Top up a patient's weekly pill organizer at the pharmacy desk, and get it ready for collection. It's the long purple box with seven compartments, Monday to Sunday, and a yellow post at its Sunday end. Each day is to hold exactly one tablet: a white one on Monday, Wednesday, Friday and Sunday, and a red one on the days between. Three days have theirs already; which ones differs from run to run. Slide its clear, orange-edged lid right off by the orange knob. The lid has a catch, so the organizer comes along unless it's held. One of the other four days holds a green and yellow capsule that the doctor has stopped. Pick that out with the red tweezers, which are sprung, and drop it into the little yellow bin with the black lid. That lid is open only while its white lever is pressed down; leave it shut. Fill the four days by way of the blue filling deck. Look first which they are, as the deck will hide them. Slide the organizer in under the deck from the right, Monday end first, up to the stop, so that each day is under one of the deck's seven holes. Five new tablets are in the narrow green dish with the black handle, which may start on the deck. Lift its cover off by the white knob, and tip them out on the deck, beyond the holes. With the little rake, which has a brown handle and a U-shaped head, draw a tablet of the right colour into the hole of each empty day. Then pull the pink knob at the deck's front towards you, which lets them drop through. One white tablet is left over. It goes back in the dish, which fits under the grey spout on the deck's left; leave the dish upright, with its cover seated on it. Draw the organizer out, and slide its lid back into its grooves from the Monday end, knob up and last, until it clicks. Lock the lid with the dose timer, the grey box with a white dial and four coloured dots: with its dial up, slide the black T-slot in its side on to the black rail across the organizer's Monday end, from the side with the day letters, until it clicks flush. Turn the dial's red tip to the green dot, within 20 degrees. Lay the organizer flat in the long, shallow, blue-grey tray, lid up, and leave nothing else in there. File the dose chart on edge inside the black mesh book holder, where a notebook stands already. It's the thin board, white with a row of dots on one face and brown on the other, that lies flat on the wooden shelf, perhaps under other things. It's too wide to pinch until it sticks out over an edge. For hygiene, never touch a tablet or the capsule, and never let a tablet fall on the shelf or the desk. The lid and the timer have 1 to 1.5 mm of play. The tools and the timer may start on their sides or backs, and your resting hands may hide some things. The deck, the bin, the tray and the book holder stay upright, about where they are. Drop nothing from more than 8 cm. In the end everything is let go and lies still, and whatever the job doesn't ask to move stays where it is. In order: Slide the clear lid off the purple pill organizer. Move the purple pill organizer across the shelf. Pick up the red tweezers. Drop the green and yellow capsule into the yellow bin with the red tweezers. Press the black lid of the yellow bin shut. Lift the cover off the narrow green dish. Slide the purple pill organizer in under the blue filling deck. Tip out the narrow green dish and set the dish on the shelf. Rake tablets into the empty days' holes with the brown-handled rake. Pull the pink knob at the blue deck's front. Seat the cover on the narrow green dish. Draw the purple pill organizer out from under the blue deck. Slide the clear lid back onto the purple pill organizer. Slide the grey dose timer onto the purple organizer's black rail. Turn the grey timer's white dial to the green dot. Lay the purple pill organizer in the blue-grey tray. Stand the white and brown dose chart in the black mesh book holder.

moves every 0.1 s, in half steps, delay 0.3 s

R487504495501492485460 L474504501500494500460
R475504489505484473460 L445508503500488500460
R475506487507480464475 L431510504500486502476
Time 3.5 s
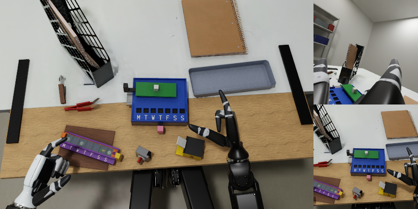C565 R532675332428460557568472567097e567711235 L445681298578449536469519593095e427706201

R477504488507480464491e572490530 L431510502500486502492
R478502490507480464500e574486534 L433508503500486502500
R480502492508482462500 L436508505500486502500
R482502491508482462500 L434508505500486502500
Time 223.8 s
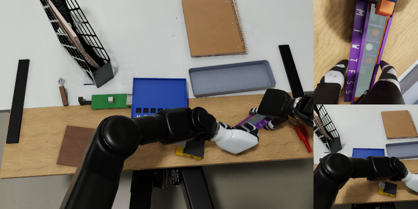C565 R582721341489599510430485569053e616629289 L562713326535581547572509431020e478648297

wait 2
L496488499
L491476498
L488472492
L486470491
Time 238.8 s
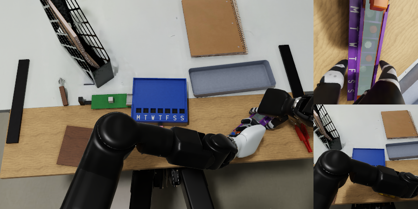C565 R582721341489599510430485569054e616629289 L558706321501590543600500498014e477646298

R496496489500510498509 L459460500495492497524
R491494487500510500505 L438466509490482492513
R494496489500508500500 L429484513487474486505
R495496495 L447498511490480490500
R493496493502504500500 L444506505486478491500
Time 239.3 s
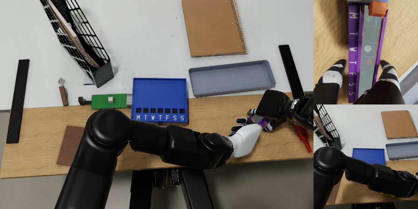C565 R581721339490599510432486571058e616628289 L553702320500592540600500501034e473644299

R492498491502508500500 L435502503483472487500
R494498491 L451502502486480491500
L442504508486478491500
L434502507483472489500e434534489
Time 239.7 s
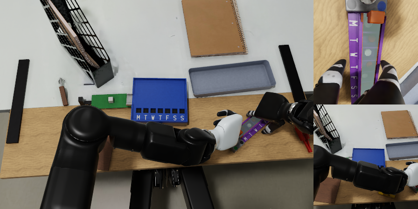C565 R579721337491599512434485574058e617627288 L542700321500595533598494517035e462644300

R501498504 L448504505488478490500e447536489
R501498504500502500492 L445508503485476489500
R500498502500500500492 L435506501483472487500
R500500502500500500489 L450504504488478490500
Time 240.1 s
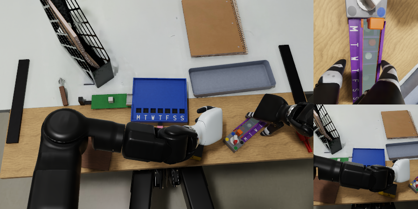C565 R578721336491599512435485575058e618627288 L531700323502597524594490533035e451648299

R500500500500500500484 L442506508488478492500e449536478
R500500500500500500484 L434504505483472489500e439542470
R500500500500500500492 L449506500486478491500
R500500500500500500492 L442508504486476491500
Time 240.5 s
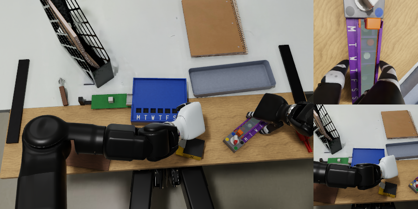C565 R578720337491599512436485575051e618627288 L521700324505599516587488548035e441652297

R500500500500500500492 L433504503483472487500
L446504505488478490500e457534470
L440506508488476492500e458540466
L435506501481472488500
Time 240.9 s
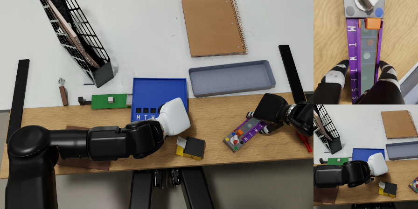C565 R578720337491599512436485575051e618627288 L511700324510599506578488561035e432657293

L449508498486480491500
L440506508488476492500
L434504505483472489500e459526461
L448504505488478492500e471530467
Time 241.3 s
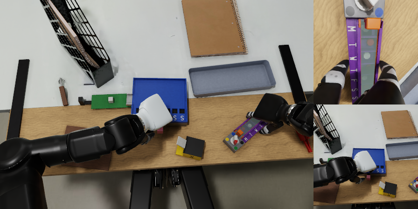C565 R578720337491599512436485575051e618627288 L499700325516599499567490574035e423661287

L444508503488476490500
L433510502483474489500
L442506506488478492500
L437506509488474492500
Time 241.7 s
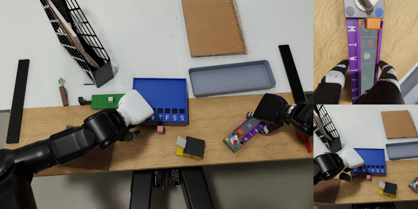C565 R578720337491599512436485575051e618627288 L489700326522597493555493583035e416664282

L432504508483470489500e468514466
L444504507488476492500e478516472
L440508504486476493500
L433508500482472490500
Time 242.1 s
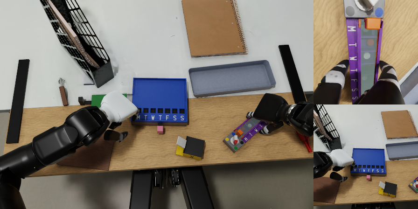C565 R578720337491599512436485575051e618627288 L479700326530595487542499591035e410665277

L444506505489476494500
L438506507489474494500
L431506504483472489500
L444506505486478493500
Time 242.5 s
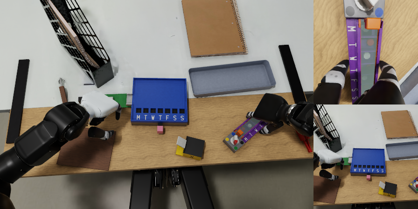C565 R578720337491599512436485575051e618627288 L467700327538591484527506596035e405665272

L446524507489476494500
L456538503488478492500
L457546501486478493500
L469532500491484496500
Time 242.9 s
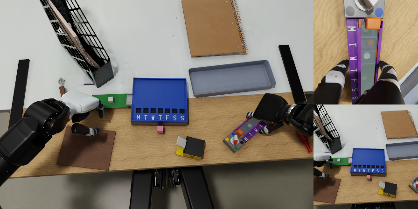C565 R578720337491599512436485575051e618627288 L457700328545587482513513598035e401665267

L482528502495490497500
L490528502497492496500e506524489
L492530500497492496500e508528488
L497528496497494496500
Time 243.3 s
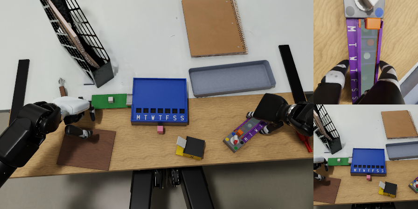C565 R578720337491599512436485575051e618627288 L451707328551584481503520598035e400667264

L497526496
L496522499498496498500
L496520501
L498520502
